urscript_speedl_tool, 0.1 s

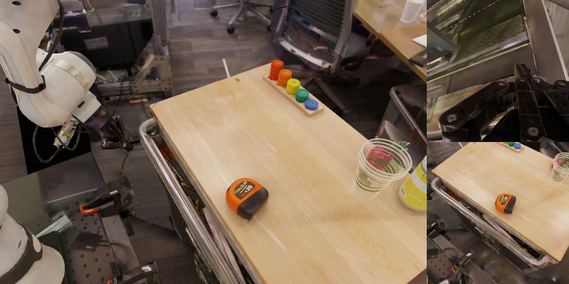R -254 687 601, 51 86 -6, 5 4 100, 0. Camera 595, 0 74 67, 100 0 0

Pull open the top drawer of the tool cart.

speedl(in_tool([-0.038, 0.059, 0.033, -0.02, -0.03, 0.01]), a=5)
rq_move(255)
